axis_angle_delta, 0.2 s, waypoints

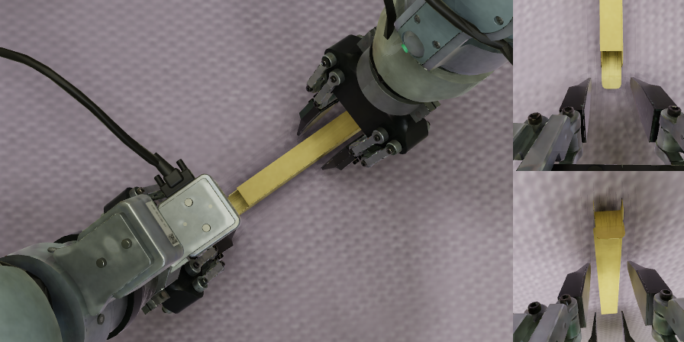R 387 -47 19, -25 34 -91, -81 -59 1, 33. L 329 37 19, 27 -38 -89, -81 -58 0, 33. Camera 302 3 706, 9 0 -100, 0 -100 0

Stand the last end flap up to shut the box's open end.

right position: 0.1 0.0 0.0; rotation: -0.76 -0.49 -0.43 0.3; gripper: 3.3
left position: 0.0 0.0 0.1; rotation: -0.62 -0.31 -0.72 0.5; gripper: 3.4
